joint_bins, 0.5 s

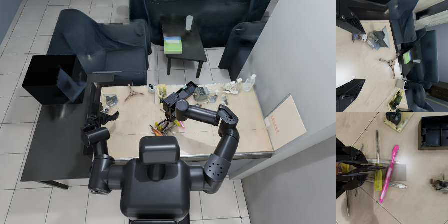R joints -80 -31 89 -102 -167 -27 -84, 448 -62 66, -1 0 -100, -71 -70 1, 25. L joints -2 11 17 -134 -29 72 -61, 484 333 114, 78 -23 -59, -28 -96 0, 103. Camera -140 -28 1260, 47 -1 -88, 2 -100 2

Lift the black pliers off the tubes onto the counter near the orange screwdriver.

127 133 128 129 129 128 127 0 128 128 128 128 128 128 128 255
